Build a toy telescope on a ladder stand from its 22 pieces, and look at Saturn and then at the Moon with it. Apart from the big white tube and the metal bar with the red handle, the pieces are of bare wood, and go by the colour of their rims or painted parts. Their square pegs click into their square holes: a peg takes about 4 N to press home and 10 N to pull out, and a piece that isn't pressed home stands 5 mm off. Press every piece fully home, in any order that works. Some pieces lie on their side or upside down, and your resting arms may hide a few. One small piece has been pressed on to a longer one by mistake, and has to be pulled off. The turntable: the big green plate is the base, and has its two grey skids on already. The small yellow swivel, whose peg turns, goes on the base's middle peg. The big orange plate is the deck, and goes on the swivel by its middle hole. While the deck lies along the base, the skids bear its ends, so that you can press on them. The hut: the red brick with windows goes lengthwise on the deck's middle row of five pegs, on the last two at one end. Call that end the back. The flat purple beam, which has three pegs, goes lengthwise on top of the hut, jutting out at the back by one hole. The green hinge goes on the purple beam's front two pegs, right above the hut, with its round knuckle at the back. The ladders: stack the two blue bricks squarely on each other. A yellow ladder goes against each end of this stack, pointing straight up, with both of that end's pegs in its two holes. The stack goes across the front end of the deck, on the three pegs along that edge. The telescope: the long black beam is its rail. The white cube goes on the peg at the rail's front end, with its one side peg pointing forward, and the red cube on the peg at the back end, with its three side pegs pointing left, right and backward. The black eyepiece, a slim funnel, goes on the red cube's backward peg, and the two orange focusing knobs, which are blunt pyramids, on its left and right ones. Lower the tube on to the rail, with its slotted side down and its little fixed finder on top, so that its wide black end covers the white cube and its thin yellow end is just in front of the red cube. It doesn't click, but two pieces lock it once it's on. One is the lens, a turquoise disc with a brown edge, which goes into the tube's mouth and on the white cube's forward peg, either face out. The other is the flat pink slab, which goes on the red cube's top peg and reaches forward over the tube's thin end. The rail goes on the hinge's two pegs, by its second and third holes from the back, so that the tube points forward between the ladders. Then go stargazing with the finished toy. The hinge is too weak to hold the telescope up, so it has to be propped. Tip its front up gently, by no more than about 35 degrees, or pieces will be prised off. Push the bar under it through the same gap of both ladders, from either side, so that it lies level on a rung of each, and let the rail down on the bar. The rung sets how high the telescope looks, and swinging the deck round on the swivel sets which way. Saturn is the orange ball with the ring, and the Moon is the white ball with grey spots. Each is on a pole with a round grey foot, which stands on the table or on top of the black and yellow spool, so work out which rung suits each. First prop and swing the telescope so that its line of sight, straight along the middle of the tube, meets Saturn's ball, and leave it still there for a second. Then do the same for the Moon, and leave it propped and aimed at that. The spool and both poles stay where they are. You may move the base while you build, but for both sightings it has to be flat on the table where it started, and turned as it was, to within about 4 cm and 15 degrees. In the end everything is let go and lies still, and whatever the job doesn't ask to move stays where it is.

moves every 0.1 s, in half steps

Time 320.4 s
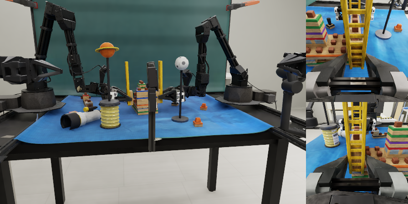C513 R500551491403501476476501597031 L472552482595523522523498403031

L512502509
L510502509
L508504508
L508504508
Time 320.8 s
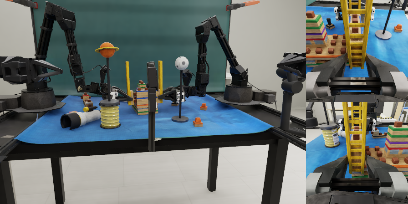C513 R500551491403501476476501597031 L472552482595523522523498403031

L508502508
L506504508
L504506506
L502504502
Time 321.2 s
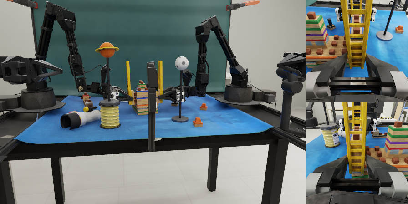C513 R500551491403501476476501597031 L473552483595523522524498403031

L502504502
hold
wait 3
L504500500
L508498502
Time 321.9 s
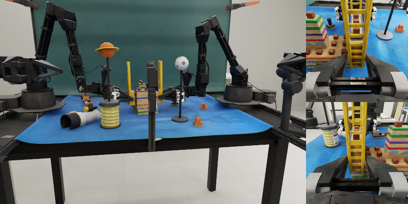C513 R500551491403501476476501597031 L473553483595523522523498403031

L508498502
L504498502
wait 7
L506498502
L510500503
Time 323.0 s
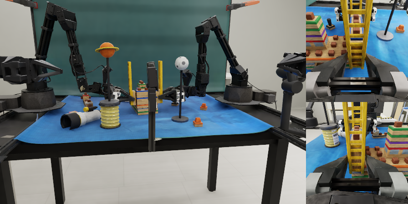C513 R500551491403501476476501597031 L474553483595523522523499403031

L514498503
L516500503
L518500505
L518500505
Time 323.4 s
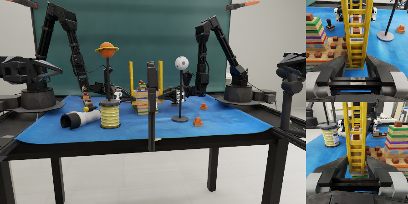C513 R500551491403502476476500597031 L476553483595524522523499403031

L518500505
L522500505
R496498500 L520500505
R496496500 L518500505
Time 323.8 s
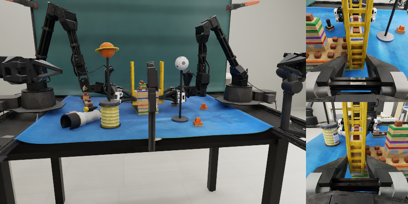C513 R500551491403502476476500597031 L477553483595523522523499403031

R494496500 L516500505
R494498500 L514500505
R494498500 L514500507
R494496500 L514500507
R494496498 L510498503
R494496498 L504500502
R494496500 L496500500
R494498500 L492500500
R494498500 L490502497
R494496500 L490500497
R496498500 L492502498
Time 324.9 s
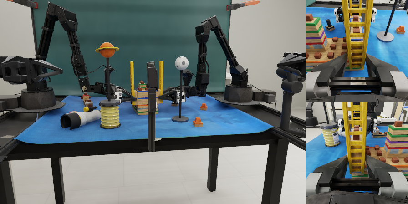C513 R500551491403502476476501597031 L476553483595523522523499403031

R498498498 L494500500
L494500500
L496500500
hold
L496502500
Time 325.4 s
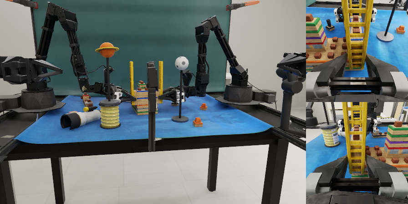C513 R500551491403502476476501597031 L476552483595523522523499403031

hold
hold
hold
R502500500500500498514 L498502500500500502514
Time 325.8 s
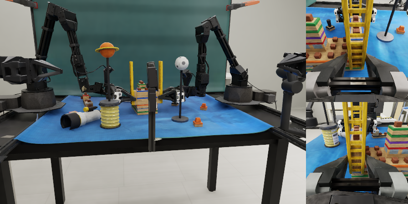C513 R500551491403501476476501597032 L476552483595523522523498403032

R500500502500500498513 L500500498500500502513
R500500500500500498508 L500500498500502502509
hold
L500498496
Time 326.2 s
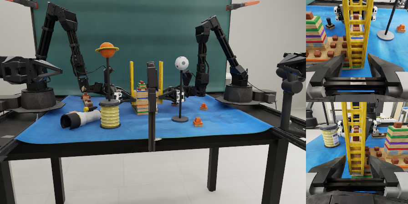C513 R499551491403502476476500597042 L476553483594524522523499403042

L500496500
R520502505 L486492495
R539502510 L472488492
R549502513502500496500 L463488490
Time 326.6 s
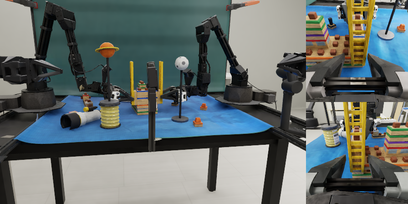C513 R503550491403501476476501597042 L472552484594524523524499403042

R551504517504500492500 L461486484498502498500
R535504516505502488500 L467490488490500501500
R521504513507502484500 L474492495484500503500
R514506509509502480514 L482498501478498507514
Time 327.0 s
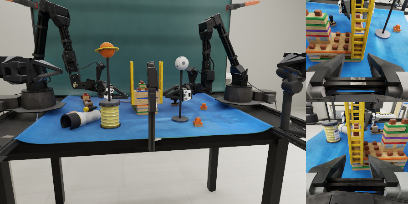C513 R508550493403508476476500597045 L467550482594526521524492403045

R511508511509502476514 L486502505475498511514
R513510513511502475508 L487504513471496512508
R513510513511502475500 L485504517469496514500
R517512515512504473500 L481504521469494518500
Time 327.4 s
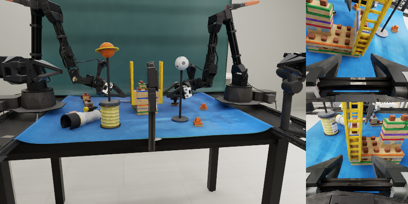C513 R509550494405522478477498597055 L464550484591537517527476407055

R517512515510504470500 L479502523467494520500
R515512515510504468500 L470502526467490522500
R513514517510504467500 L464504530469488524500
R511514519510506465500 L458506534470484526500
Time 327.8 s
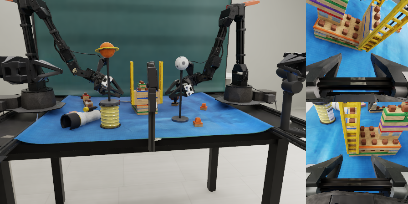C513 R511551496411541481478497598055 L459549488585551514538460417055

R503508518510506467500 L456508540474480529500
R499500514508506466500 L449512545478476531500
R497496514508508466500 L449512547480474531500
R499488514506508466500 L451510551482472529500
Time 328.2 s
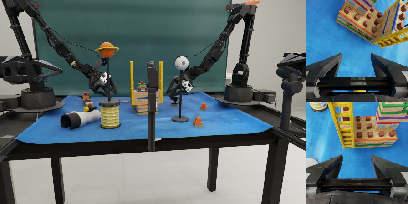C513 R512550499420559487482496598055 L449551495572568517558456431055

R501484510506506466500 L453506555484470527500
R508474508506506466500 L455502558487470523500
R510464507504506466500 L455500558487468521500
R518452505504504466500 L455500558487468519500
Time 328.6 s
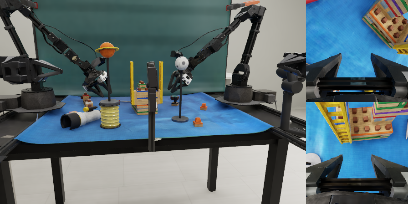C513 R515545501434574492485497599055 L439552505557579523576461448055

R524444503502502464500 L457500558487466519500
R530436502502502466500 L457500554485468519500
R536434502502502466500 L455498554485468519500
R522454501501502478500 L455500552485466519500
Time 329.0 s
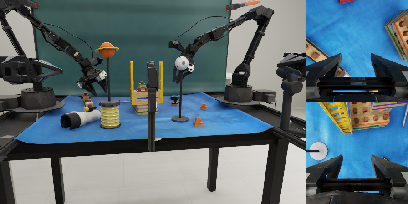C513 R521535502450586494486499599055 L430553513542587525589467469055

R506478498501500490500 L459500550485466519500
R496494498 L461502546485466519500
R492498498 L459504544483466519500
R492498498 L460508540479468519500
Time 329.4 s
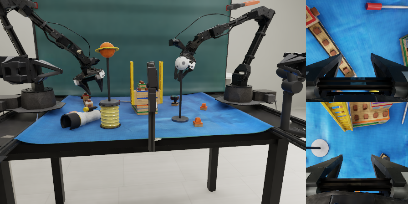C513 R522533502452587494486499599055 L422553520527593523596474491055

R492498498 L460508540477468519500
R494502498 L462508538477468519500
R496502498 L462508534477466517500
L464508528477468515500
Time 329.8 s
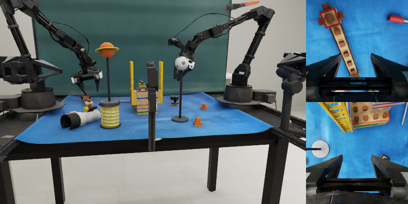C513 R521533502452587494486499599055 L414554525513598515598485514055

L469506524479472513500
L475506519481478511500
L481508517485482509500
L485510513488486507500
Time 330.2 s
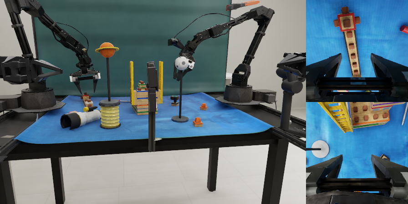C513 R521533502452587494486499599055 L409555528506600506596492527055

L487512511490488505500
L489512511490488505500
L489510511490488505500
L489510511490488505500
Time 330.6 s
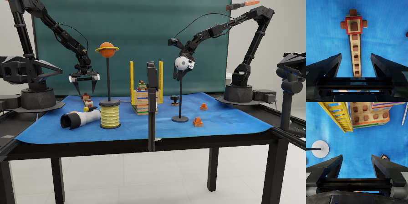C513 R521533501452587494486499599055 L407557528503600502594496534055

L493508512492492504500
L497506510496496502500
L502504508
L504502506
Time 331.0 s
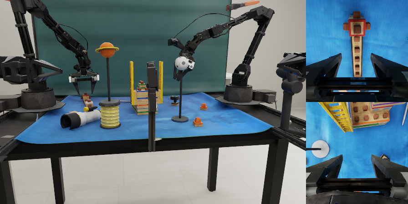C513 R521533501452587494486499599055 L406557529503600500593498536055

L504502506
L504502506
L504502504
L502502504
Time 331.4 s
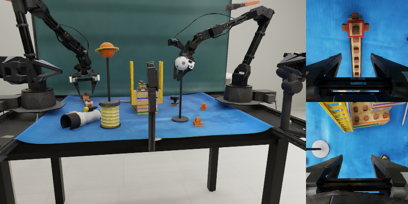C513 R521533501452587494486499599055 L406558529502600499593498536055

hold
hold
hold
hold
L498522500502498504500
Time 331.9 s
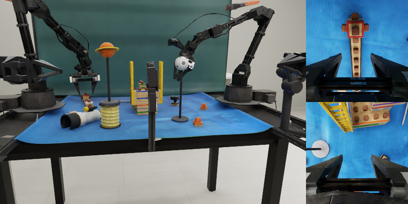C513 R521533501452587494486499599055 L407558530502600499593498537055

L500538502504498506500
L498540498502498506500
L498540492
L497538490
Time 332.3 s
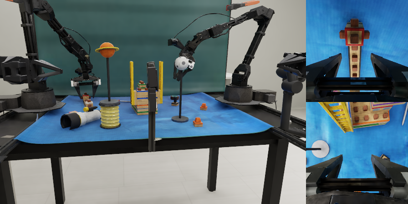C513 R521533501452587494486499599055 L407564532500600501592499539055

L497534488
L497524488
L497520488
L497520488
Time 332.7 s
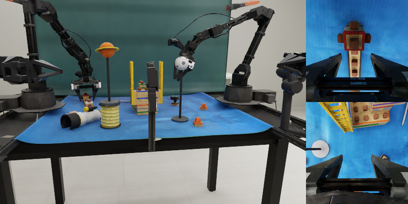C513 R521533501452587494486499599055 L407568532500600501592499539055

L497522488
L497524488
L497522488
L497516488
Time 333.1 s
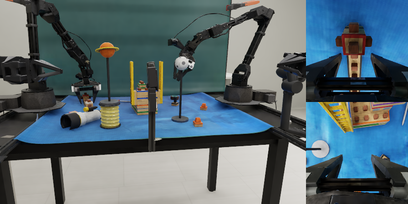C513 R521533501452587494486499599055 L407571532500600501592499539055

L497510488
L497506486
L497506486
L497506486
L497506486
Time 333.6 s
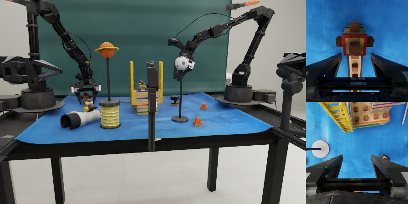C513 R521533501452587494486499599055 L406571531500600501592500539055

L497504490
L498502494
L500500498
hold
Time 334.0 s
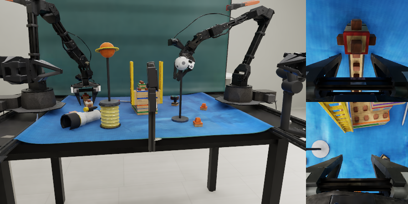C513 R521533501452587494486499599055 L406572530499600501592501538055

hold
hold
L500498502500500500465
L500498500500500500465
L498500500500500500477
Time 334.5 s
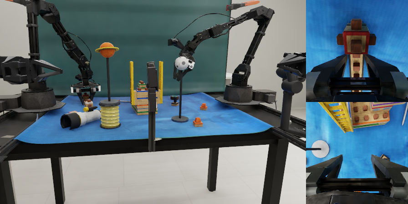C513 R521533501452587494486499599055 L406572530499600500592501538031

L500500502500500500490
L500498502500500500490
L500498502500502500490
L500498502
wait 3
L500482500
L502464502
L515446511
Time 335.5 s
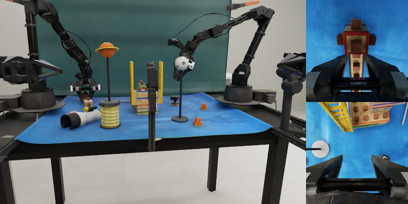C513 R521533501452587494486499599055 L406569529498600499593502538031

L529434522
L548438529
L562446534502502498490
L568454534
